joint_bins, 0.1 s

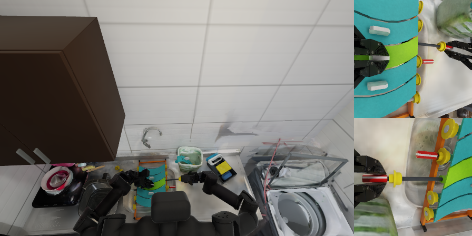R joints -37 -49 63 -105 7 28 40, 456 -117 44, 31 42 -85, 92 8 38, 17. L joints -13 44 -26 -110 -6 31 -69, 387 143 83, 4 -59 -81, -100 -7 1, 8. Camera -107 -14 1352, 70 -3 -72, -1 -100 3

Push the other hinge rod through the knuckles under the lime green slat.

128 130 129 127 129 130 128 0 128 128 128 128 128 128 128 0
